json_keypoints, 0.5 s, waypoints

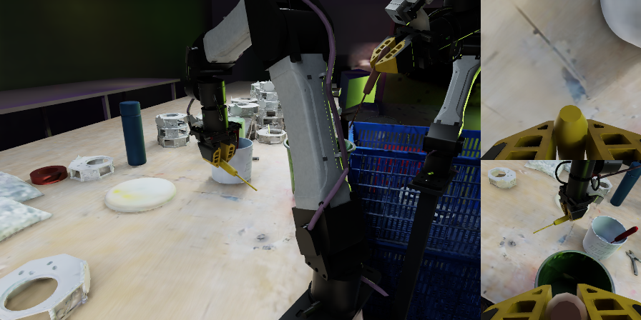R 100 -12 320, 63 64 -45, 77 -60 23, 17. L 360 194 98, 0 -9 -100, -14 -99 9, 17. Camera -124 629 342, 65 -68 -35, -72 -69 0
{"right": {"points": [24.2, -87.9, 373.9, 85.4, -0.6, 315.9, 113.7, -22.6, 324.3]}, "left": {"points": [359.8, 205.3, 217.0, 357.8, 175.6, 99.3, 363.0, 212.5, 95.8]}}

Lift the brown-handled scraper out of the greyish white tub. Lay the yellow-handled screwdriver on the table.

{"right": {"points": [-55.3, -113.0, 379.1, 20.8, -34.1, 328.9, 36.3, -49.3, 333.5]}, "left": {"points": [335.1, 226.5, 145.9, 314.6, 216.5, 27.5, 316.4, 238.9, 27.5]}}
